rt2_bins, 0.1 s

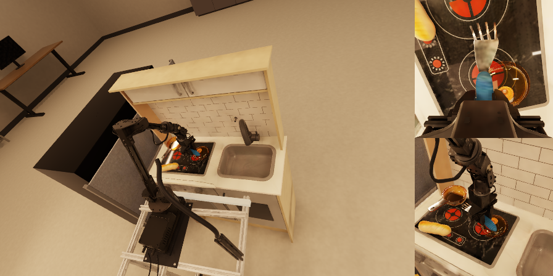R 283 24 126, -1 0 -100, 97 -26 -1, 22. Camera -208 -498 837, 56 45 -70, 27 -89 -36

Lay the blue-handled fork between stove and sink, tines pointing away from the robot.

0 127 123 128 127 128 113 255
